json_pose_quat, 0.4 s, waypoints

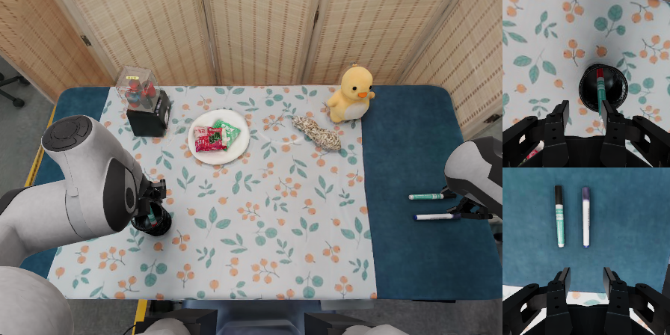R 360 -445 187, 0 0 -100, -100 -6 0, 40. L 335 292 187, -1 0 -100, -25 97 0, 40. Camera 141 24 861, 40 2 -92, 3 -100 -1
{"right": {"position": [0.360, -0.445, 0.187], "rotation": [0.001, 0.729, -0.685, -0.001], "gripper": 0.040}, "left": {"position": [0.335, 0.292, 0.187], "rotation": [0.006, 0.126, -0.992, 0.001], "gripper": 0.040}}

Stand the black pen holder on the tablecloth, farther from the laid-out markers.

{"left": {"position": [0.328, 0.288, 0.206], "rotation": [0.000, 0.125, -0.992, 0.002]}}
